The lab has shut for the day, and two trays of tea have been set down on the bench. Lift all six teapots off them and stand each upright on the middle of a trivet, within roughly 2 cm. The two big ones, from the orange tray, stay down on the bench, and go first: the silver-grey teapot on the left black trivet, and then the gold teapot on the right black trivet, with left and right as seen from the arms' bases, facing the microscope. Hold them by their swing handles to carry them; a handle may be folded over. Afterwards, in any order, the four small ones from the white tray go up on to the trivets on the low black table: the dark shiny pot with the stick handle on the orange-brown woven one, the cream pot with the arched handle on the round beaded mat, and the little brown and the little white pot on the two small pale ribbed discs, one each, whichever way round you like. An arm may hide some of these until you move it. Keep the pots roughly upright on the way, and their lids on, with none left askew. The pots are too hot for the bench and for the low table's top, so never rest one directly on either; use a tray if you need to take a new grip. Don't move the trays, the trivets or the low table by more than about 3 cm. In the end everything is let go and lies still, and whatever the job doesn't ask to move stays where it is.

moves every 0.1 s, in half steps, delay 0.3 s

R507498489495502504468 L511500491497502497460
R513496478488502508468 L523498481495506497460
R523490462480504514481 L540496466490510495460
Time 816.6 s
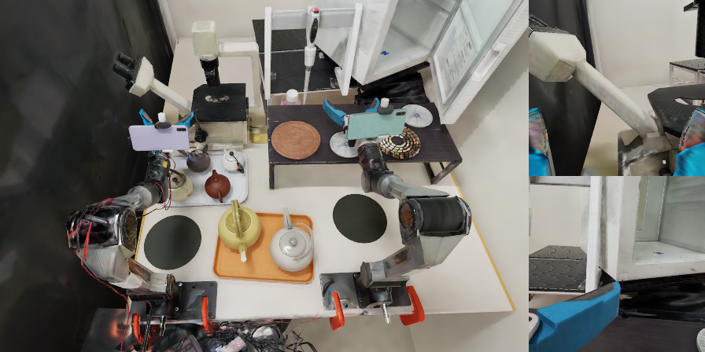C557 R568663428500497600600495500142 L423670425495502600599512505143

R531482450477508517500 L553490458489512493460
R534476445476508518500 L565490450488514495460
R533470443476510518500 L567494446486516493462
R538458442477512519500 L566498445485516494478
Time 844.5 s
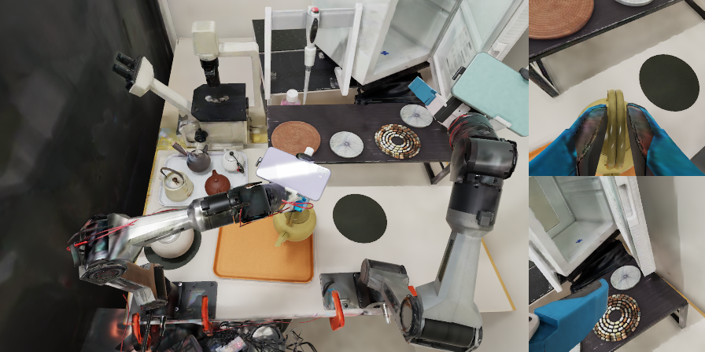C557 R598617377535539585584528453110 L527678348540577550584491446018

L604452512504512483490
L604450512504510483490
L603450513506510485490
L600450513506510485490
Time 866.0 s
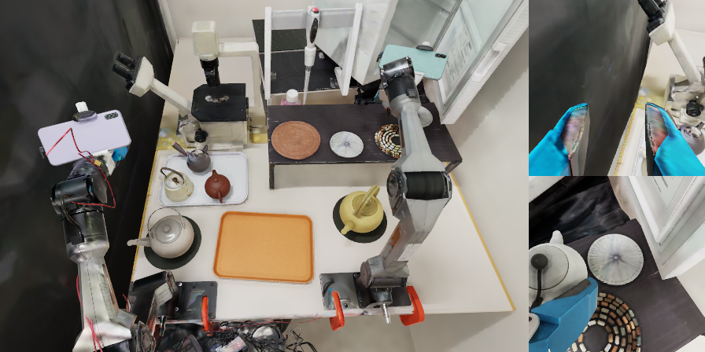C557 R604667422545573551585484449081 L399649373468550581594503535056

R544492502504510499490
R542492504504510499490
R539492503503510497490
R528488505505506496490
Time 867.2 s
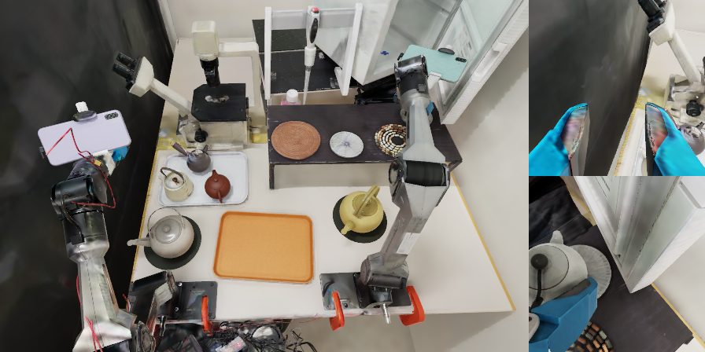C557 R621671425552573544576484437081 L399649373468550581594503535056

R510484499
R510484497
R510484497
R507486496
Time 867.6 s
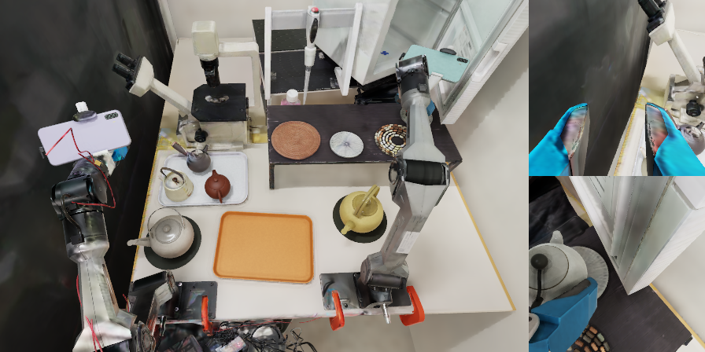C557 R622671425552573544575485436081 L399649373468550581594503535056

R507490496
R503492497
R502494499
R500496500
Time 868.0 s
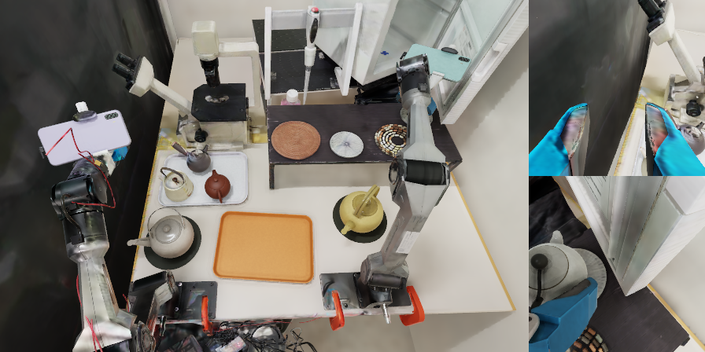C557 R623670425553573544575484436081 L399649373468550581594503535056

R500496500
R500496500
R500496500
hold
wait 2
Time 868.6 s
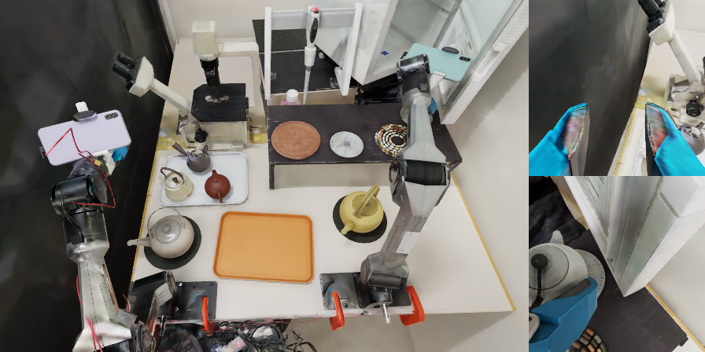C557 R623669425553572544575484435081 L399649373468550581594503535056

R505510506
R512520511
R517534514503500500490
R518548519
R511556517
R506550516
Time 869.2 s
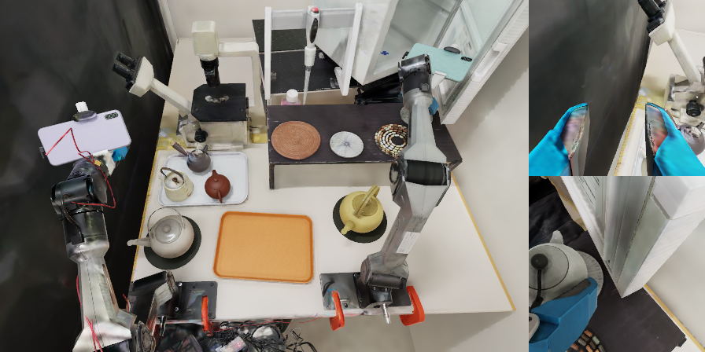C557 R625670425554572544574485435081 L399649373468550581594503535056

R500540513
R499532511
R499524508500498500518
R498516507500498500518
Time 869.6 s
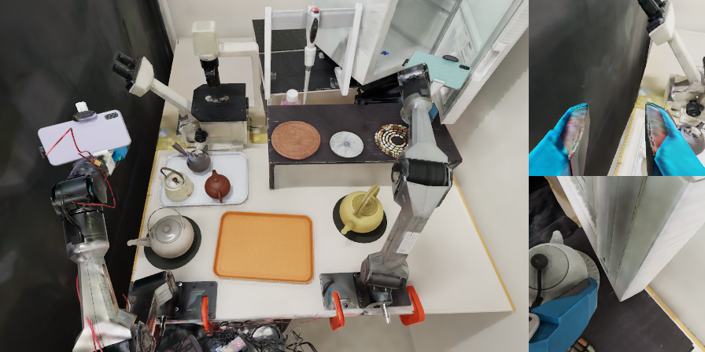C557 R627676426554572544574485434081 L399649373468550581594503535056

R498512507500498500515
R496516501
R496522498
R496524498
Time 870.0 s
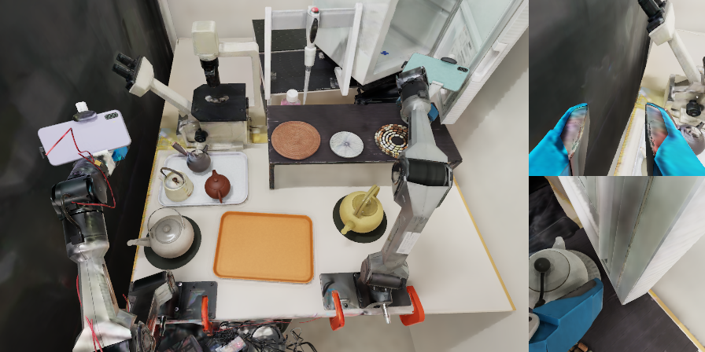C557 R627677427554571546574485435096 L399649373468550581594503535056

R496522498
R487508490
R479492484
R464468473
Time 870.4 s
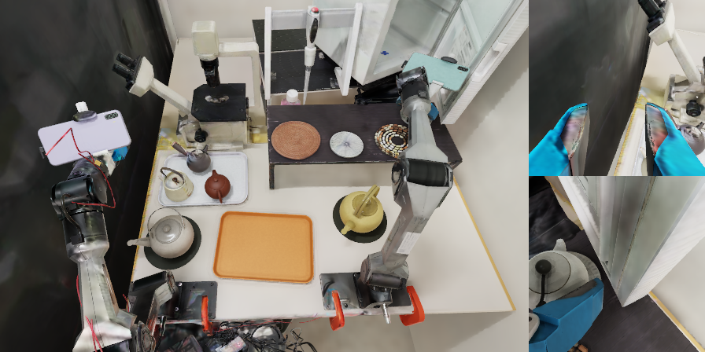C557 R627678427554571546574485435097 L399649373468550581594503535056

R452448462500498500500
R435428458504492499461
R425416458507486496461
R421414456510482494476
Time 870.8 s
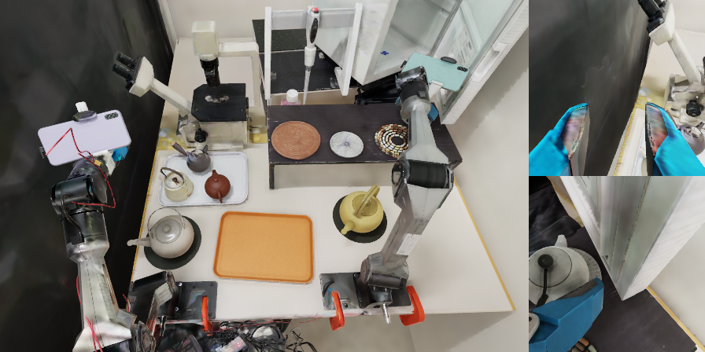C557 R624674424554571546575485435097 L399649373468550581594503535056

R419414456512478492495
R423420452514476491500
R426424453515476490500
R435434458515478490500
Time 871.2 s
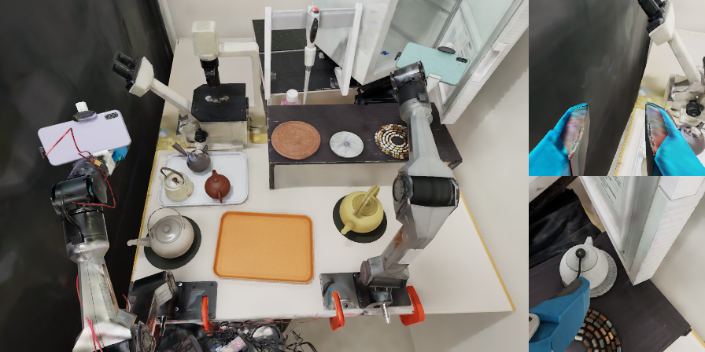C557 R613660420551566555579489440059 L399649373468550581594503535056

R442440465514480491500
R463462478508486494500
R481482490505492496500
R492498499
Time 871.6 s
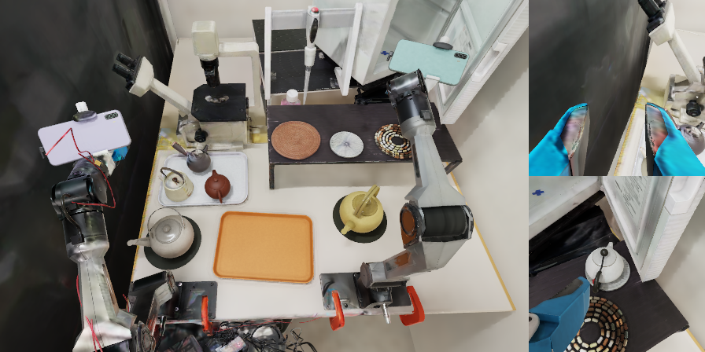C557 R601647411546558567586490450059 L399649373468550581594503535056

R494502502
R494500502
R494498502
R495500504
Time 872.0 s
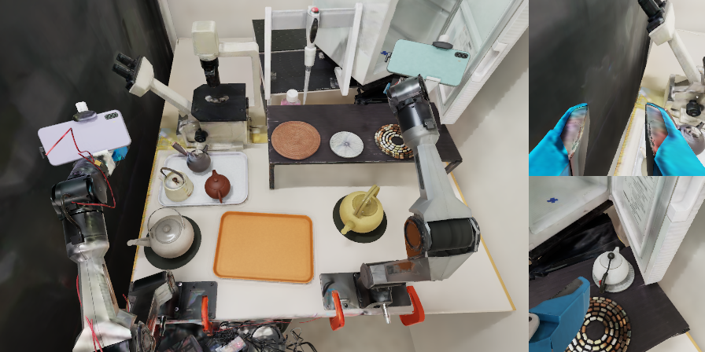C557 R599645410545556569587490452059 L399649373468550581594503535056

R497500503
hold
hold
hold
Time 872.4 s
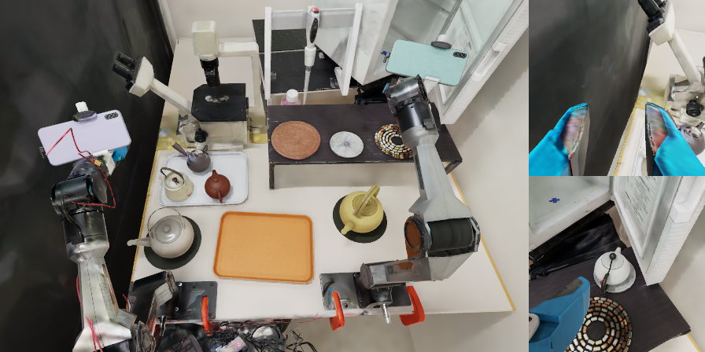C557 R598644410545556570587490452059 L399649373468550581594503535056

hold
R491504505497496500500
R463514515494486500500
R421530533490472501500
R367548550487456503500
R318564560484442506500
R277572558484430506500
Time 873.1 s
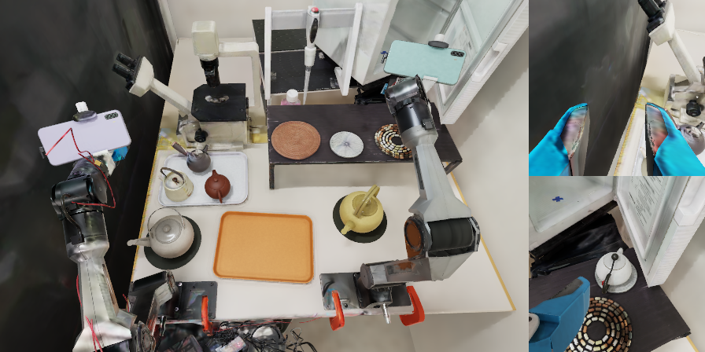C557 R596645411543556571589488456059 L399649373468550581594503535056

R242574548485420507500
R214574530486414509500
R296546515492440506500
R286542498494438508500
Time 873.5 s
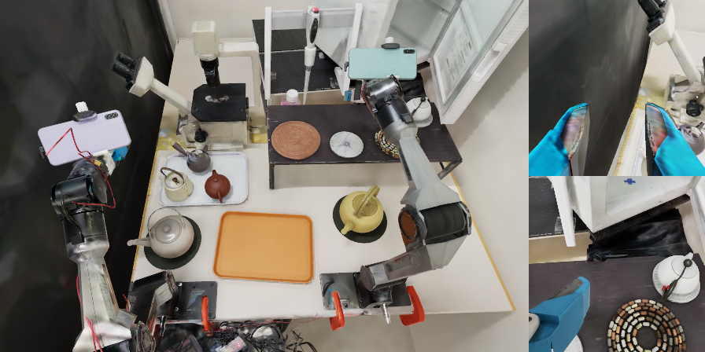C557 R568656419518564575598487488059 L399649373468550581594503535056

R258542480496432511500
R213548457499420514500
R283534460499440511500
R289532445500444513500
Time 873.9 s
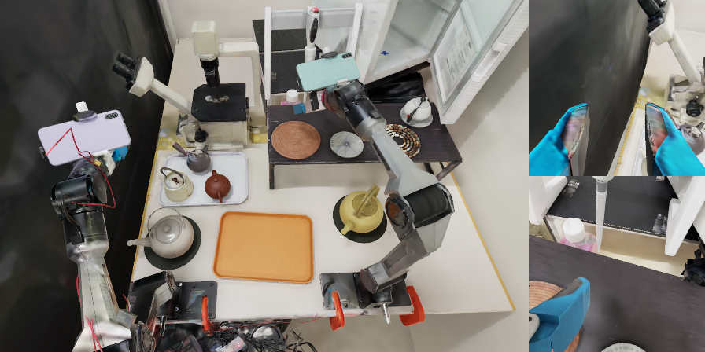C557 R530667421487569571596490528059 L399649373468550581594503535056

R283526432503442516500
R259526413506436519500
R251530388504436520500
R277528385506444519500
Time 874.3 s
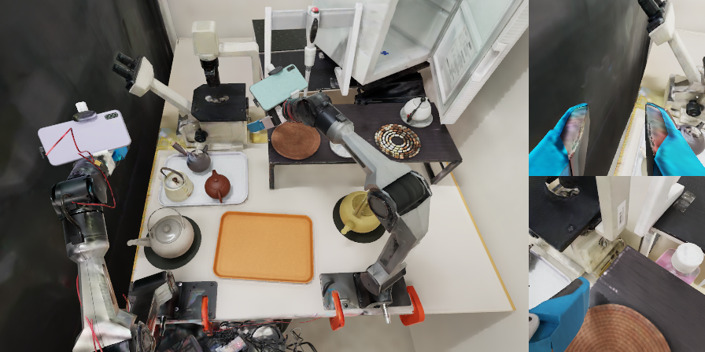C557 R493675412458569560579495561059 L399649373468550581594503535056

R310522393506454519500
R345514406504464517500
R377508423504474515500
R408502444503482513500
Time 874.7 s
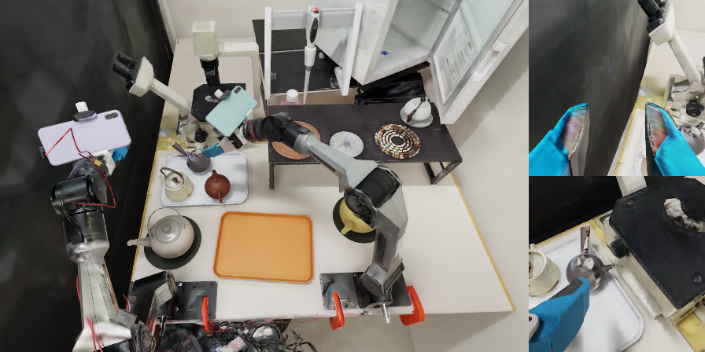C557 R451684392432562539550499587059 L399649373468550581594503535056

R439496465501490510500
R467490486499496508500
R483486499500500506500
R491484505
